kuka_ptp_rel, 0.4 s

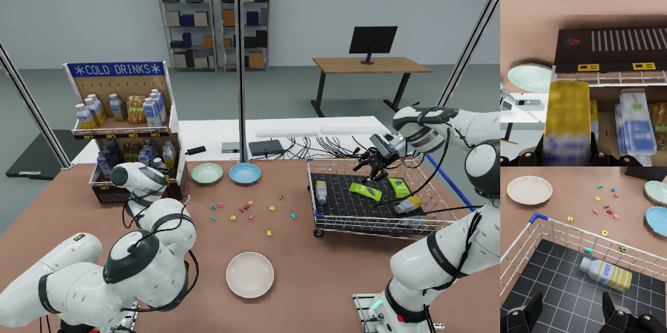R joints 16 -16 -31 -135 32 110 -130, 443 -502 306, 1 63 -78, 98 16 15, 70. L joints 64 -71 -85 -148 -125 142 -118, 559 402 270, 80 -6 -60, 6 100 -1, 46. Camera -361 8 996, 79 -3 -61, -4 -100 0

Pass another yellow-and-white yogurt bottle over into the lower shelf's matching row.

R: PTP_REL {A1 -4.74, A2 2.19, A3 -1.71, A4 1.12, A5 -14.86, A6 5.05, A7 -4.31}
R: GRIP(69.7)
L: PTP_REL {A1 14.63, A2 -1.87, A3 -3.47, A4 13.42, A5 0.36, A6 -1.54, A7 -1.78}
L: GRIP(5.9)
